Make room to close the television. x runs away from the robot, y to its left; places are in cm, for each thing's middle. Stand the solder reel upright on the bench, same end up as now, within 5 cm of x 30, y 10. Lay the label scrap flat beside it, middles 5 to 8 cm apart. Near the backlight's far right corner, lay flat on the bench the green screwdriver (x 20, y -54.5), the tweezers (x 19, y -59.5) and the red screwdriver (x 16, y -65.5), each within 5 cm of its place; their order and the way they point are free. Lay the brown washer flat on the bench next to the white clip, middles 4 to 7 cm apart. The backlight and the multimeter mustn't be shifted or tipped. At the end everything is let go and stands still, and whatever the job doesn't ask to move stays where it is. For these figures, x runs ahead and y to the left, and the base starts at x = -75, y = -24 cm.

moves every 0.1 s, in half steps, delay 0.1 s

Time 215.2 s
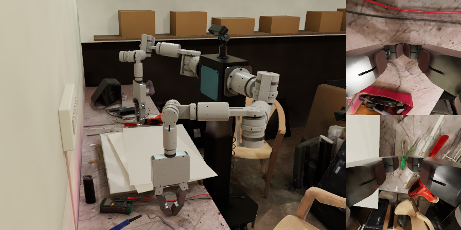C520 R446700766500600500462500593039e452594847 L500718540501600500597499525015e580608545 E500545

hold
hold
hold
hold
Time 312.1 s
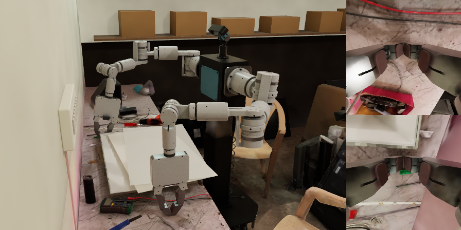C520 R385717733478597493407477472015e446600812 L499718541501600500597499524015e579608545 E500545

R484500491
R486500492
R482500491
R482500491
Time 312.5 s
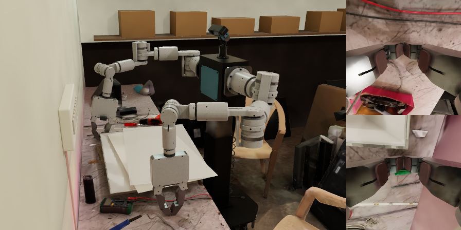C520 R381717732478597493407477472015e447601809 L499718541501600500597499524015e579608545 E500545

R484500491
R486500492
R488500493
R488500493
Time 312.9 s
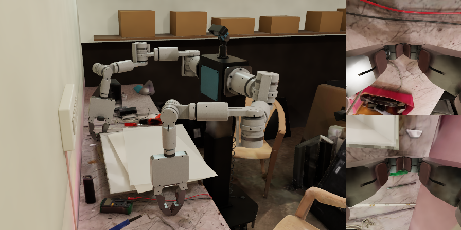C520 R377717731478597493407477472015e447601805 L499718541501600500597499524015e579608545 E500545

R488500493
R491500494
R491500496
R491500496
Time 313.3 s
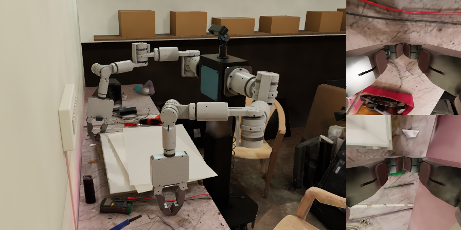C520 R375717730478597493407477472015e448602802 L499718541501600500597499524015e579608545 E500545

R493500495
R493500495
R493500497
R494500498
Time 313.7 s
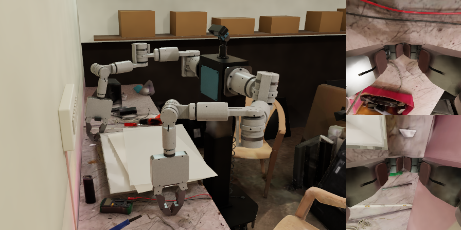C520 R373717729478597493407477472015e448602799 L499718541501600500597499524015e579608545 E500545

R497500497
R497500497
R496500498
R496500498
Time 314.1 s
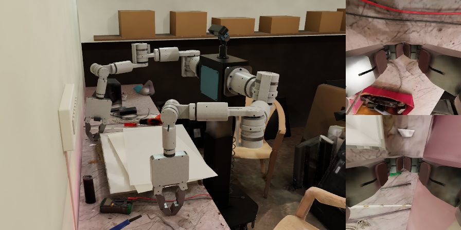C520 R372717729478597494407477472015e448602798 L499718541501600500597499524015e579608545 E500545

R494500498
R494500498
R497500497
R497500497
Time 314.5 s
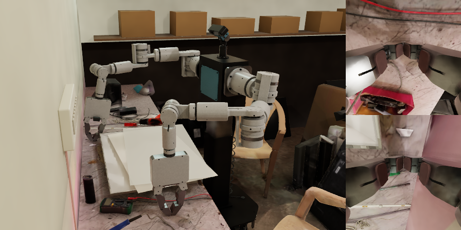C520 R371717729478597494407478472015e449602796 L499718541501600500597499524015e579608545 E500545

R496500498
R496500498
R494500498
hold
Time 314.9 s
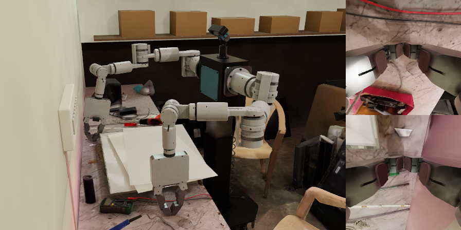C520 R371717729479597494407478472015e449602795 L499718541501600500597499524015e579608545 E500545

hold
hold
hold
R502500496500496500500
R501500492500492500500
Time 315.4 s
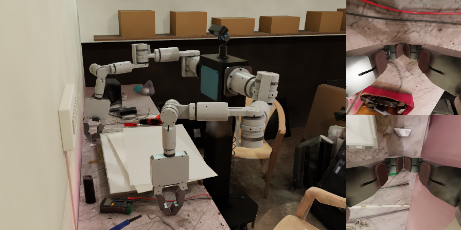C520 R370717728478597494407478471015e449602794 L499718541501600500597499524015e579608545 E500545

R501500492500492500500
R501500492500492500500
R500500494500494500500
R500500494500494500500
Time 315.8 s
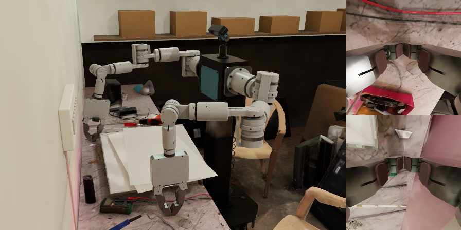C520 R370717727479597493409477466015e449603794 L499718541501600500597499524015e579608545 E500545

R500500494
R500500494500496500500
R500500494500494500500
R500500494500494500500
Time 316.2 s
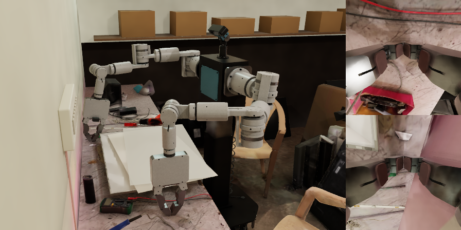C520 R370717726479597492410477462015e450603793 L499718541501600500597499524015e579608545 E500545

R500500494
R500500494500496500500
R500500494500494500500
R502500494500494500500
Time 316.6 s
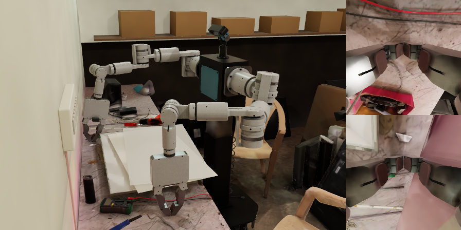C520 R370717725479597492412477459015e450603792 L499718541501600500597499524015e579608545 E500545

R502500494
R500500494500496500500
R500500494
hold
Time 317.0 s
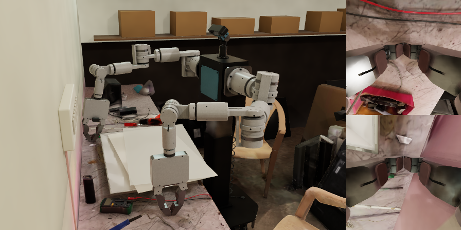C520 R370717724479597491413477456015e450603791 L499718541501600500597499524015e579608545 E500545

hold
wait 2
R502490505
R503478510
R503474510
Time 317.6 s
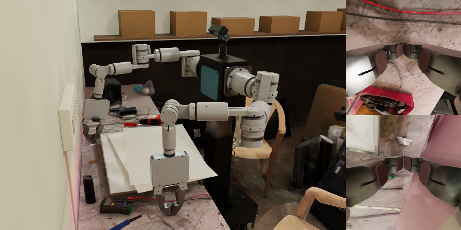C520 R370716724479597490413477456015e450603792 L499718541501600500597499524015e579608545 E500545

R500482506
R500486511
R500482517
R498478521
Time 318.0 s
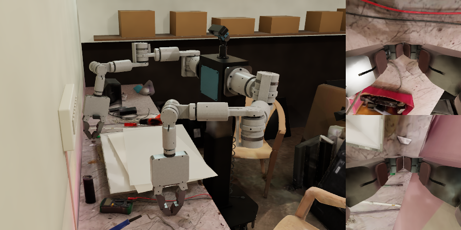C520 R371712726480597490413477456015e449600795 L499718541501600500597499524015e579608545 E500545

R497478523
R498480521
R499480519
R498480521
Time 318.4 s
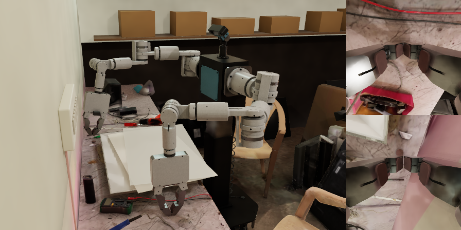C520 R371708730479597490413477456015e448598800 L499718541501600500597499524015e579608545 E500545

R500480522
R500480522
R498486514
R498494506
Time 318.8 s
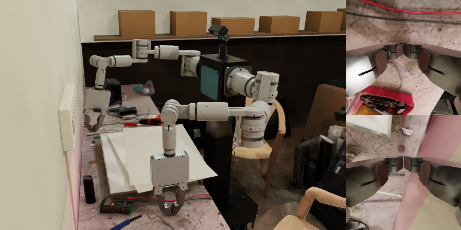C520 R371704734479597490413477456015e448596805 L499718541501600500597499524015e579608545 E500545

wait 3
R499498502e499500502
R503498503498502499500e500500504
R504498506499508497500e499498508
R504496510499512497500e498500510
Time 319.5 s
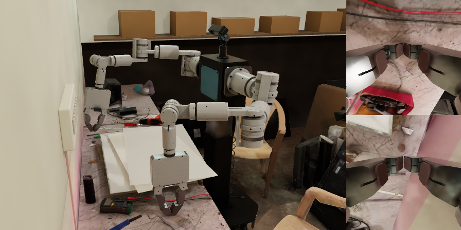C520 R371703735480597490412478458015e447596807 L499718541501600500597499524015e579608545 E500545

R507496514496516498500e497498523
R510496517494518498500e497496529
R511496522497520497500e498498527
R514494525497524497500e498498527
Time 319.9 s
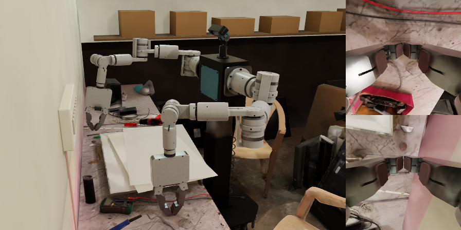C520 R373703738481598490407479470015e447595811 L500718541501600500597499525015e580608545 E500545

R516492524495528496500e499498534
R517492528493530495500e500498537
R520492530493532495500e500496541
R522492535495534496500e500496541
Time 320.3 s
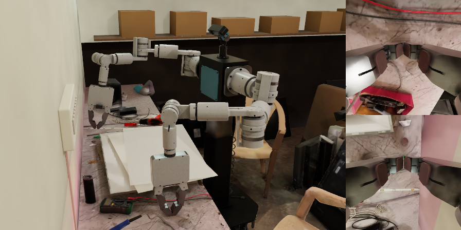C520 R376702742481598490403480489015e447595817 L500718541501600500597499525015e580608545 E500545

R523492538496536494500e502498544
R525492538496536494500e503498545
R529492540495538496500e505496552
R530492543493538495500e508496555
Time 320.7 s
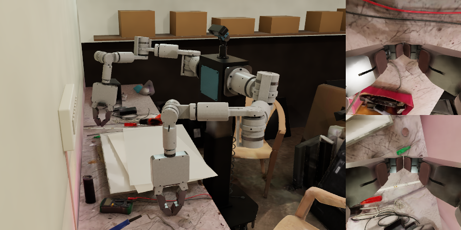C520 R383700750483598492403485521015e447594826 L500718541501600500597499525015e580608545 E500545

R531492545493540495500e508498555
R533492546495542496500e509498551
R537492547497540497500e512498550
R537494547497540497500e512498550
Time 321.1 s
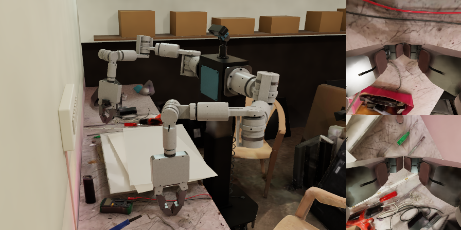C520 R390699760484598493414490550015e449594838 L500718541501600500597499525015e580608545 E500545

R538494546495540496500e514498551
R539494546495540496500e516498550
R539496548497540497500e517500548
R539498546497540497500e518500546
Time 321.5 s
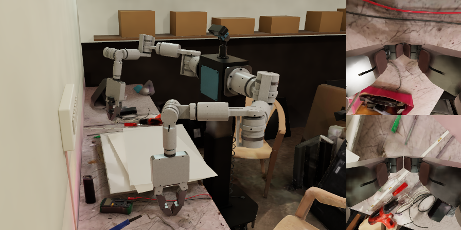C520 R399698769485599495434494575015e452594848 L500718541501600500597499525015e580608545 E500545

R539498546496538498500e518500546
R536496543498536499500e519500543
R537496541499534497500e517500537
R537498541496532498500e519500538
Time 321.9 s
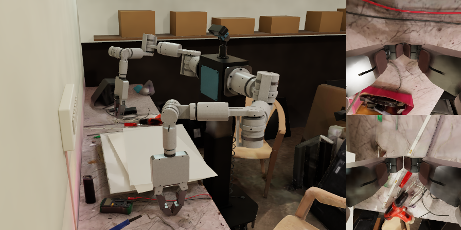C520 R408697779486599497459497591015e456594857 L500718541501600500597499525015e580608545 E500545

R534500538498532499500e521502539
R533500535498530499500e518502531
R530500532498526499500e518502529
R527500528500522500500e515500526
